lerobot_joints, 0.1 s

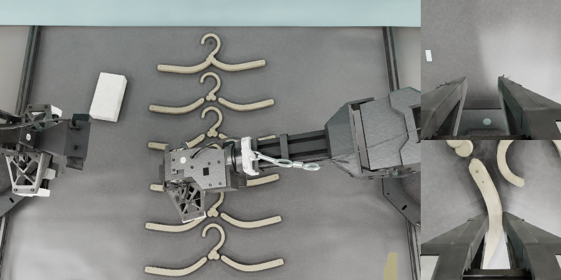R joints 6 43 -16 -2 66 168, -27 41 18, 1 -3 -100, -96 -28 0, 10. L joints 0 -35 53 0 63 0, -1 270 134, 0 -16 -99, -100 1 0, 25. Camera -154 -12 818, 28 1 -96, 2 -100 0
{"right_j1.pos": 6.5, "right_j2.pos": 43.0, "right_j3.pos": -15.6, "right_j4.pos": -1.7, "right_j5.pos": 66.1, "right_j6.pos": 168.0, "right_grip.pos": 16, "left_j1.pos": -0.2, "left_j2.pos": -35.1, "left_j3.pos": 53.1, "left_j4.pos": 0.2, "left_j5.pos": 62.6, "left_j6.pos": -0.3, "left_grip.pos": 39}

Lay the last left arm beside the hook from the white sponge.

{"right_j1.pos": 5.7, "right_j2.pos": 42.0, "right_j3.pos": -16.2, "right_j4.pos": -1.8, "right_j5.pos": 66.2, "right_j6.pos": 167.9, "right_grip.pos": 0, "left_j1.pos": -0.2, "left_j2.pos": -35.1, "left_j3.pos": 53.1, "left_j4.pos": 0.2, "left_j5.pos": 62.6, "left_j6.pos": -0.3, "left_grip.pos": 40}
